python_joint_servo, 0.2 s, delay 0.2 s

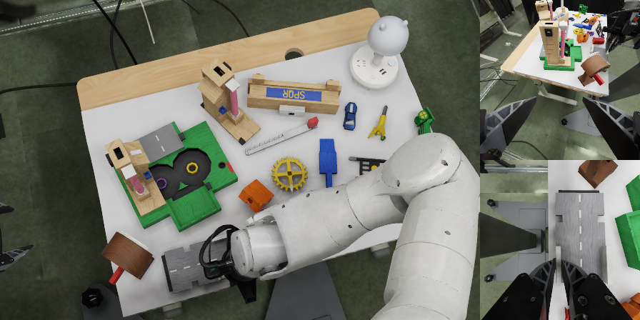R joints -22 -54 -37 -106 50 37 -2, 222 -60 64, -1 25 -97, 100 0 -1, 8. L joints 77 -26 -68 -81 -16 5 -70, 389 319 221, 17 -60 -78, -96 -27 0, 80. Camera 83 -37 1230, 31 -8 -95, -26 -96 0
right.servo_j([-0.386, -0.935, -0.646, -1.852, 0.872, 0.641, -0.027])
right.gripper.move(0.008)
left.servo_j([1.339, -0.455, -1.190, -1.407, -0.276, 0.086, -1.225])
left.gripper.move(0.080)

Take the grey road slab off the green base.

right.servo_j([-0.395, -0.943, -0.648, -1.837, 0.868, 0.636, -0.028])
right.gripper.move(0.000)
